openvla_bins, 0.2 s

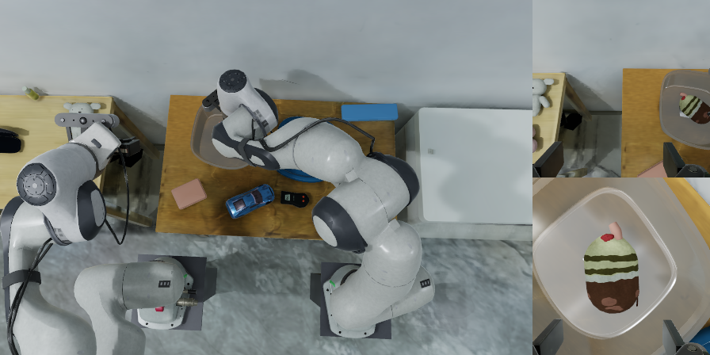R -93 -148 1303, -3 24 97, 73 -66 18, 88. L -373 -94 992, 4 -31 95, 100 3 -3, 88. Camera 1358, 0 -21 -98

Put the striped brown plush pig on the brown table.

123 128 128 127 127 126 254 128 128 128 128 128 128 255
